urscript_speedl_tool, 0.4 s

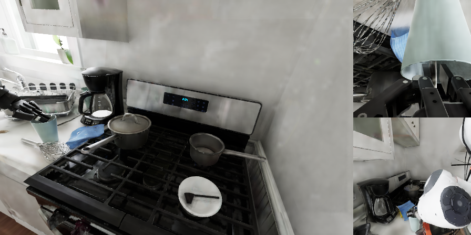R -557 353 571, 70 68 23, -34 3 94, 19. Camera 480, 5 44 90, 99 -11 0

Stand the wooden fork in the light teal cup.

speedl(in_tool([0.000, 0.000, 0.000, -0.01, 0.00, 0.01]), a=5)
rq_move(186)
